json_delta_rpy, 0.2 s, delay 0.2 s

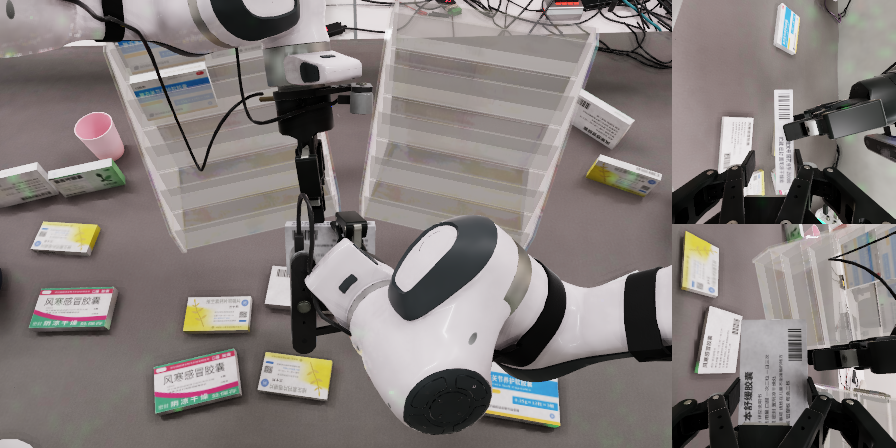R 301 20 191, 73 26 -64, 66 -2 75, 74. L 348 50 220, -64 -8 -76, -76 0 64, 50. Camera -23 2 799, 52 3 -86, 0 -100 -4

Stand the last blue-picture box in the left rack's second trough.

{"right": {"position": {"x": 4.3, "y": 0.1, "z": 4.9}, "rotation": {"roll": -0.1, "pitch": 0.0, "yaw": 0.1}, "grip": 0.72}, "left": {"grip": 0.56}}
